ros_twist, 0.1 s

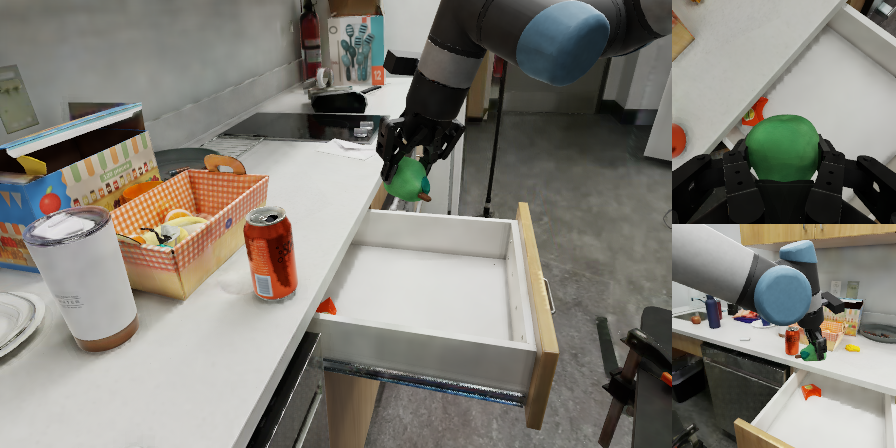R 559 -83 130, 34 -1 -94, -50 -85 -17, 51. Camera 291 492 381, 51 -72 -47, -83 -55 -5

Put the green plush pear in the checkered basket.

twist: {linear: {x: 0.130, y: 0.018, z: 0.045}, angular: {x: -0.07, y: 0.02, z: 0.26}}
gripper: {position: 0.011}
